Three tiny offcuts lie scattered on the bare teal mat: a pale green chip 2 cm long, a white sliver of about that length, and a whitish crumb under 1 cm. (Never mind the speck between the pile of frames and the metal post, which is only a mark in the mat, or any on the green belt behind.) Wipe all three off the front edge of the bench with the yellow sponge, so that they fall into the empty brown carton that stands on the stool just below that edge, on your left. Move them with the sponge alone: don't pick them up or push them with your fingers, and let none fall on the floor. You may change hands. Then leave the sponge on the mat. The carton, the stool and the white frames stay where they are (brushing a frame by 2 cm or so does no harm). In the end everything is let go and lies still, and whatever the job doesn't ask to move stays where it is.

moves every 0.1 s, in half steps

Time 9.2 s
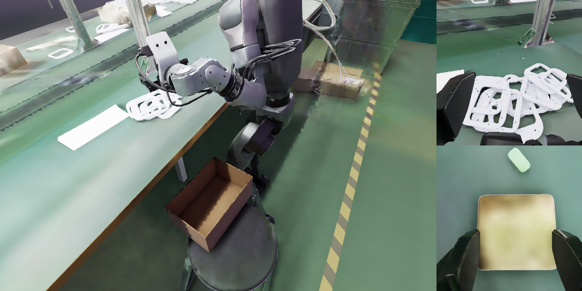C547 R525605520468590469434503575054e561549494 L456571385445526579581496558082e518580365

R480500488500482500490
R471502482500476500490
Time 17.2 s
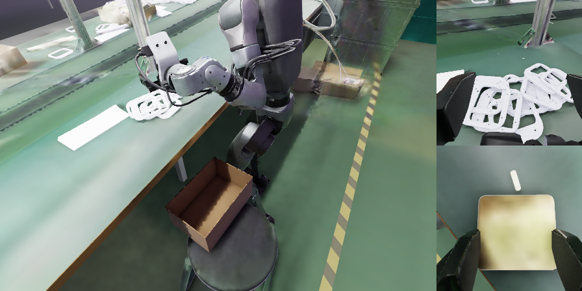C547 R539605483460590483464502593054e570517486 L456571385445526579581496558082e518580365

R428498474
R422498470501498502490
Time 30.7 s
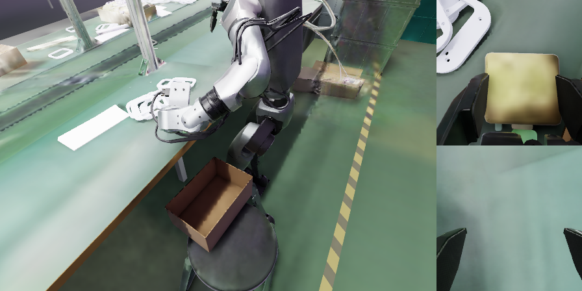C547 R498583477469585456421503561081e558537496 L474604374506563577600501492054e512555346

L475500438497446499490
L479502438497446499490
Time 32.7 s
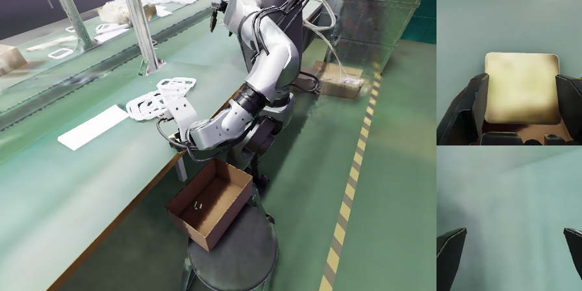C547 R498583477469584456421503561081e558537496 L471604354455564562581500558054e525550346

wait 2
L492494507
L483488511
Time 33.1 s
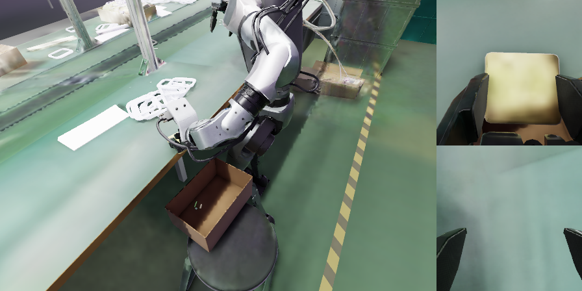C547 R498583477469584456421503561081e558537496 L471604353455565561581500559054e525549346

L463484525
L443480538
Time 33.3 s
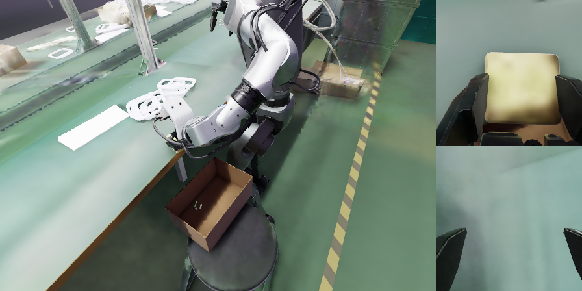C547 R498583477469584456421503561081e558537496 L468603355456567560580499560054e523548346

L444484543505504504490
L452492538505502504490
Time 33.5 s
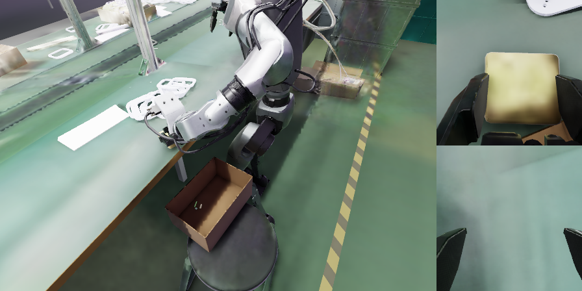C547 R498583477469584456421503561081e558537496 L463602357456567560580499560054e521547345

L465500528505502504490
L475508525
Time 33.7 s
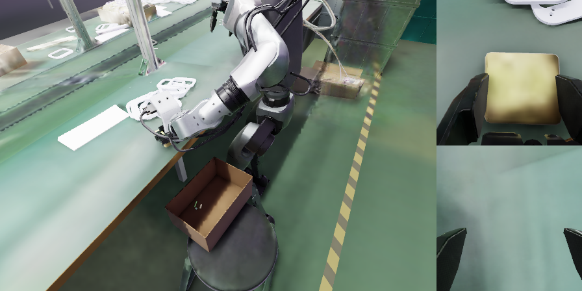C547 R498583477469584456421503561081e558537496 L461603359455566560580499560054e519548345

L485504518
L492502511
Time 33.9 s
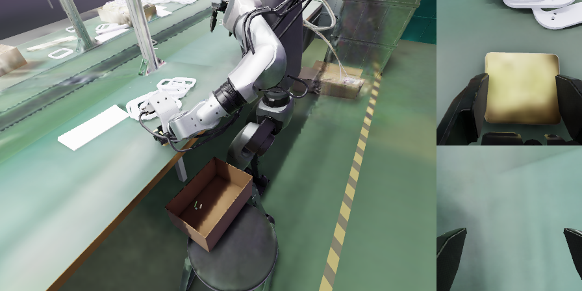C547 R498583477469584456421503561081e558537496 L460604360455565561580499560054e518549345

L496498509
L494496510
L494496510
L494496510
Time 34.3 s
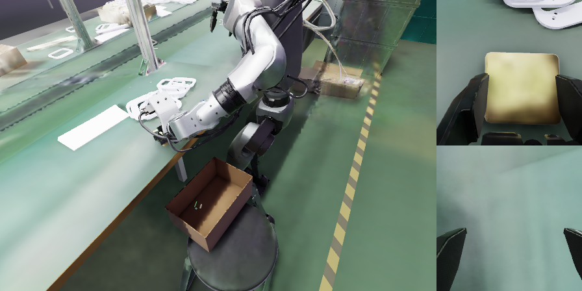C547 R498583477469584456421503561081e558537496 L460604360455565561580499560054e518549345

L496496509
L498496505
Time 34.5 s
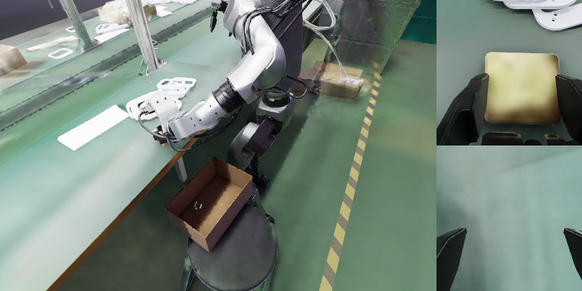C547 R498583477469584456421503561081e558537496 L459604360455565561580499560054e518549345

L498496505
L498498505
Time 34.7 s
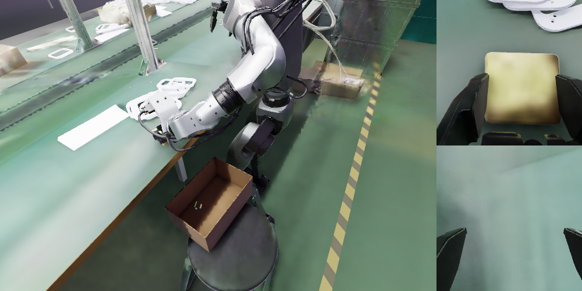C547 R498583477469584456421503561081e558537496 L459603361455565562580499559054e518549345

hold
hold
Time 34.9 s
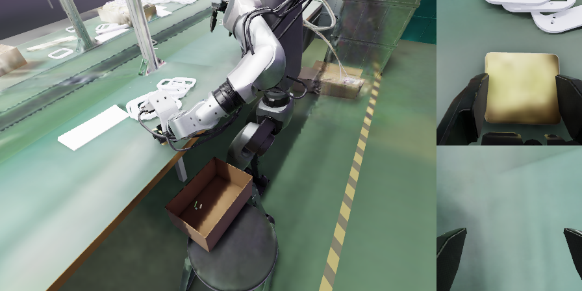C547 R498583477469584456421503561081e558537496 L459603361455564562581499559054e518549345

hold
L500498500500500500517
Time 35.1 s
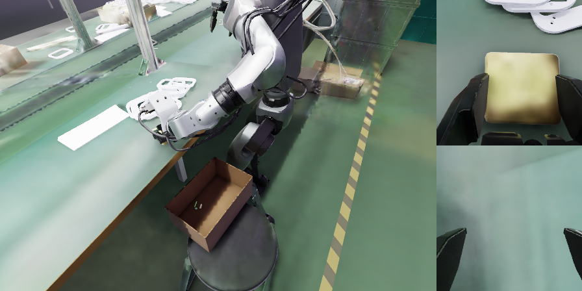C547 R498583477469584456421503561081e558537496 L459603361455564562581499559055e518549345

L500498500500500500517
L500496500500500500525
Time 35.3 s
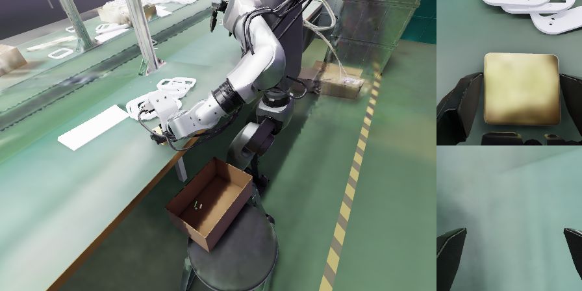C547 R498583477469584456421503561081e558537496 L459603361455564562581499559071e518549345

L501496497498500501514
L499486498498500501507
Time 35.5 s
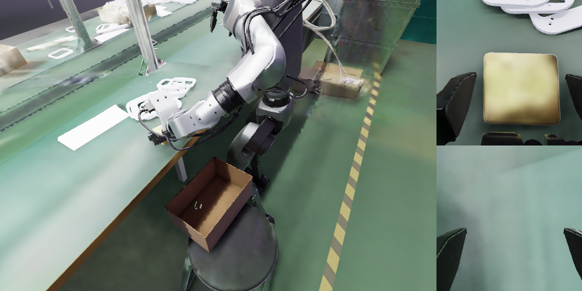C547 R498583477469584456421503561081e558537496 L459603361455564562581500558081e518549345

L499478498
L494450501505498502500
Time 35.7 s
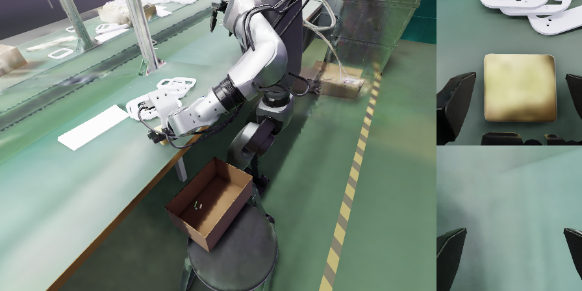C547 R498583477469584456421503561081e558537496 L460601361456565562581500558081e519547344

L489424504513498507500
L481410511517498511500
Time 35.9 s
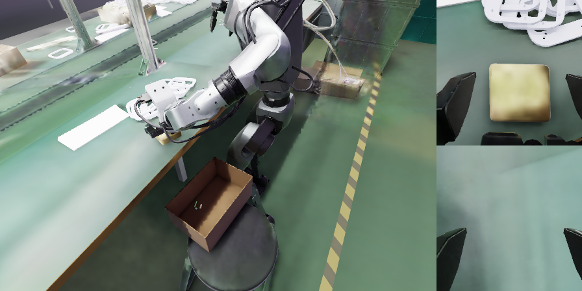C547 R498583477469584456421503561081e558537496 L459594361455562564581500558081e519544344

L472408516519498514500
L476428514516498512500
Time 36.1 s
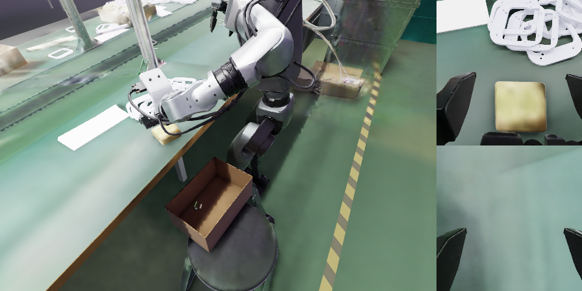C547 R498583477469584456421503561081e558537496 L457587363452557566581500558081e520541344

L481450511511498508500
L490474506506498503500
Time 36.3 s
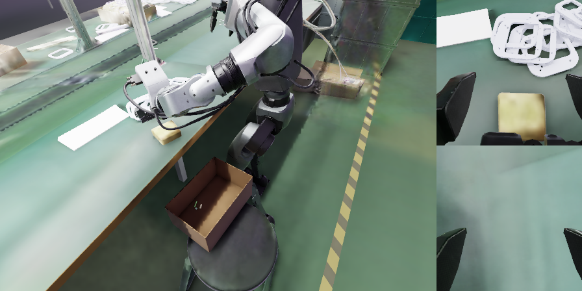C547 R498583477469584456421503561081e558537496 L455584364451555568581500558081e520540344

L496486500
L499494498
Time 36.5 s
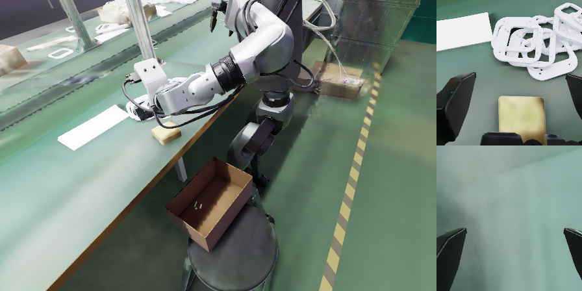C547 R498583477469584456421503561081e558537496 L455583364451554568581500558081e520540344

L501496497
L499496498
L498496497
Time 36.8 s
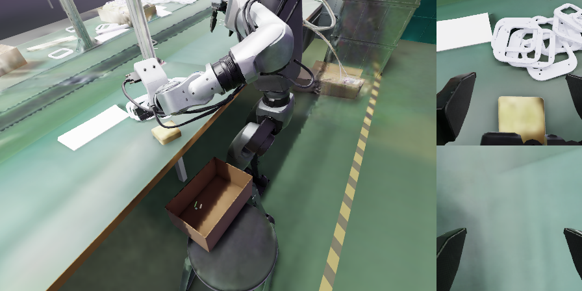C547 R498583477469584456421503561081e558537496 L455583364451554568581500558081e520540344

L498498497
hold
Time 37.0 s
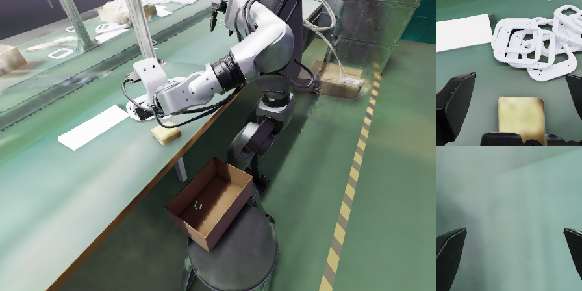C547 R498583477469584456421503561081e558537496 L455582364451554569581500559081e520540344

hold
hold
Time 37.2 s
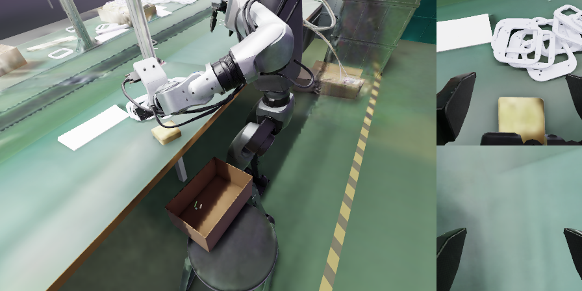C547 R498583477469584456421503561081e558537496 L455582364451554568581500559081e520540344

hold
hold
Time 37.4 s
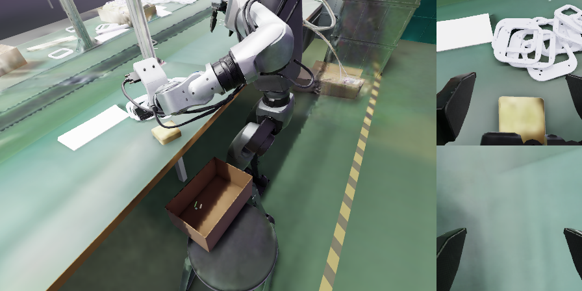C547 R498583477469584456421503561081e558537496 L455582364450554568581500559081e520540344

hold
hold
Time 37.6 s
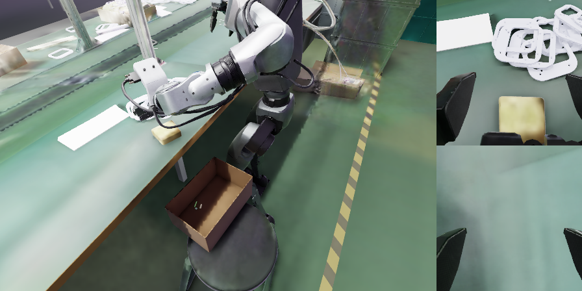C547 R498583477469584456421503561081e558537496 L455582364450554568581500559081e520540344

hold
hold
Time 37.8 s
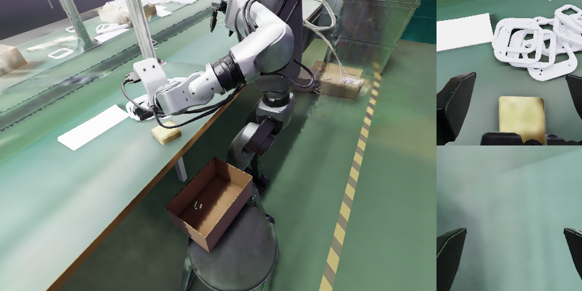C547 R498583477469584456421503561081e558537496 L455582364450554568581500559081e520540344

hold
hold
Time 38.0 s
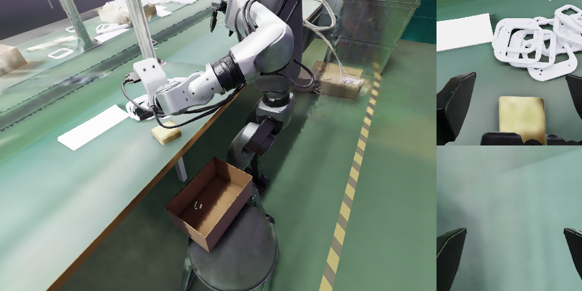C547 R498583477469584456421503561081e558537496 L455582364450554568581500559081e520540344

done
